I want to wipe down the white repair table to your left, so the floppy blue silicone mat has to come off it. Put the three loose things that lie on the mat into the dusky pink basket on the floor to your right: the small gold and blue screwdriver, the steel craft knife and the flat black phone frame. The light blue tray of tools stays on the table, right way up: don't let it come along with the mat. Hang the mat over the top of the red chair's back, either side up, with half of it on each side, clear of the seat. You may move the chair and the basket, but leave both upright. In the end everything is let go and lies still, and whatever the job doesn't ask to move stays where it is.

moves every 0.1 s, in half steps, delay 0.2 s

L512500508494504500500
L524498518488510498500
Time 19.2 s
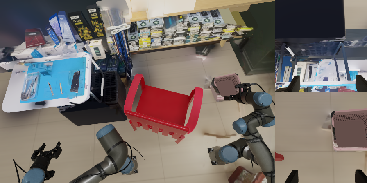C564 R649776363498589546600499508088 L351733287493553584400499493088

L552496542473522498500
L572494557463530499500
L593492569454538500495
L598490573452540499495
L603488573451542501493
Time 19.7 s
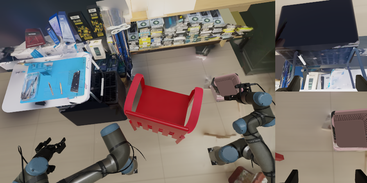C564 R649776363498589546600499508088 L359732293503565576400500504088

L604486569453544504500
L606484563457546509500
L607482561458548512500
L609480553463548518500
L608478549464548522500
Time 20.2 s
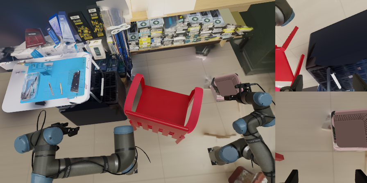C564 R649776363498589546600499508088 L385730311523589539408506540080

L608476543471550526494
L607474540472550529494
L603472533477550533492
L602470528478550535500
L600470523484550537500
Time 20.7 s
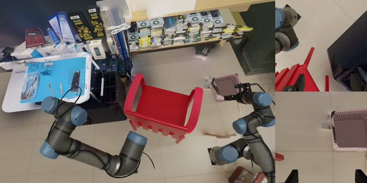C564 R649776363498589546600499508088 L410725321514599506429505570075

L600468521488550538500
L596468516492550539500
L595466511494550540500
L592468508497550541500
L590466508500552540500
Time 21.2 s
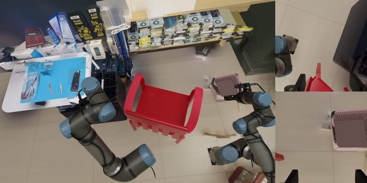C564 R649776363498589546600499508088 L431719326487599495458499591073

L589466505502552539495
L587466503502552539495
L593470498503552537494
L599476494503552537500
L600494481501542530500
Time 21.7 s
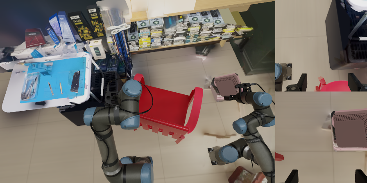C564 R649776363498589546600499508088 L453710327454588509504492600068

L596508474502534526500
L569518476500518515500
L543518482499510508500
L515510492
L508506496
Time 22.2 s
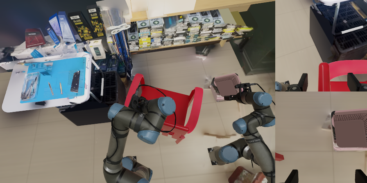C564 R649776363498589546600499508088 L473710323442578524532495595066

hold
hold
L496516501500500500491
L493532502501500498491
L488554505501500498479
L488564505500500500487
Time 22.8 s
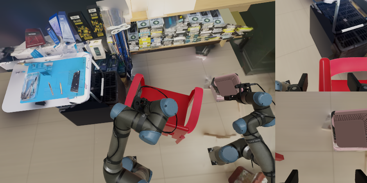C564 R649776363498589546600499508088 L474713322442578524533495594062

L493554502500500500484
L497536501500500500495
L500514500500500500460
L500508500500500500460
L500500500500500500460
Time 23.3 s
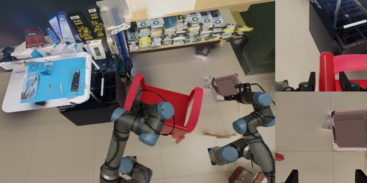C564 R649776363498589546600499508088 L473723323442578524533495594042

L500500500500500500473
L500500500500500500473
L500500500500500500473
L507496498
L516490495501500503490
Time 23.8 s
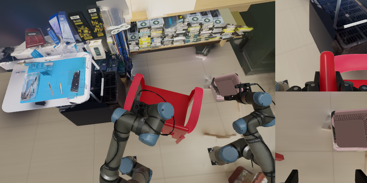C564 R649776363498589546600499508088 L473724323442578524533495594027

L530482491503502505490
L537476489504502508490
L535478490504502508490
L526482491503502505490
L514488496
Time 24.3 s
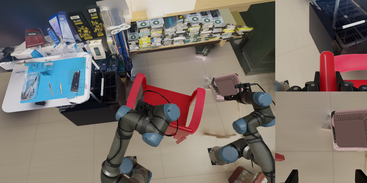C564 R649776363498589546600499508088 L478721321440576525533495594027

L505492497
hold
hold
hold
hold
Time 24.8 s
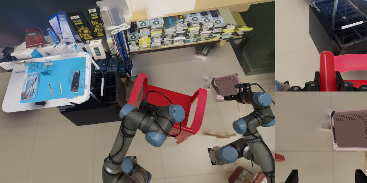C564 R649776363498589546600499508088 L480720320438574526534495594027

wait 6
L496500513500504500490
L490500526500506500490
L475502559500516500490
L465504583499522502490
L458504604499528502490
L459502609499528502490
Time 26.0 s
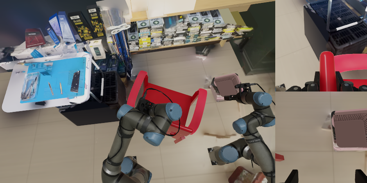C564 R649776363498589546600499508088 L479719324440574529538494592027

L466504613498528499490
L470504614498530499490
L478504615497530501490
L481506618497530501490
L490506618497528501490
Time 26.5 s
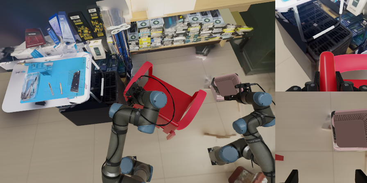C564 R649776363498589546600499508088 L470718352449574544560494580027

L492508619498528499490
L500506620500528500490
L504504621500528500490
L510502621500530500490
L514502620498530499490
